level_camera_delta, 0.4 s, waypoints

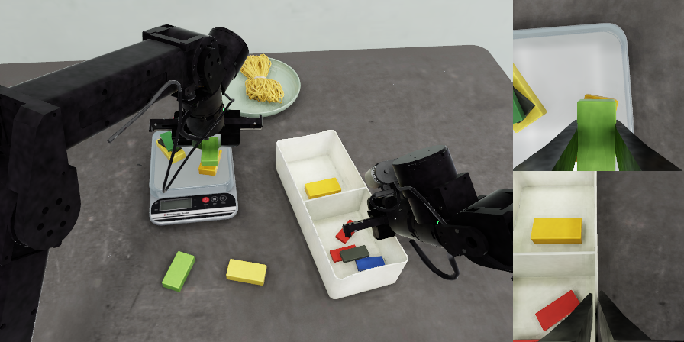R 188 549 394, -19 74 65, 96 0 27, 5. L -79 529 514, -2 94 33, 100 1 3, 27. Camera 609, 0 76 65, 100 0 0

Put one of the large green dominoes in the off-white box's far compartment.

R500500500500500500495 L500494499500500500473
